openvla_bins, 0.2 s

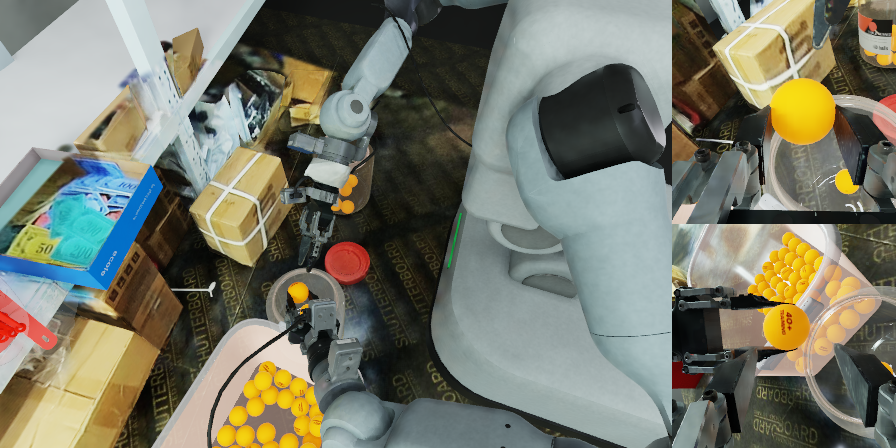R -61 77 800, -26 96 8, -37 -18 91, 53. L -73 137 797, -34 -50 79, 93 -5 37, 37. Camera 1023, 0 -57 -82

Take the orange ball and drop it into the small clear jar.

128 128 128 128 128 128 133 129 126 130 128 127 129 82
